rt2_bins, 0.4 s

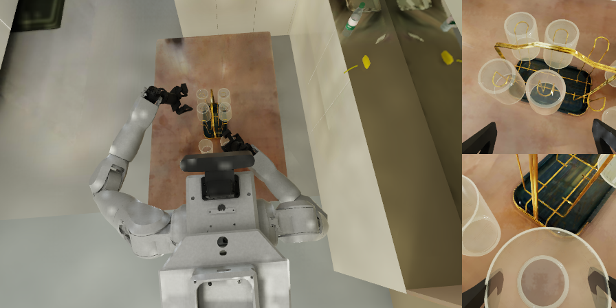R 481 -32 90, 55 44 -71, 63 -78 1, 76. L 653 159 264, 19 -67 -72, -96 -27 -1, 86. Camera -33 -21 1410, 32 -2 -95, -7 -100 -1

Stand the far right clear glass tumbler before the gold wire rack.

0 128 128 117 128 128 127 0 128 128 128 128 128 128 10
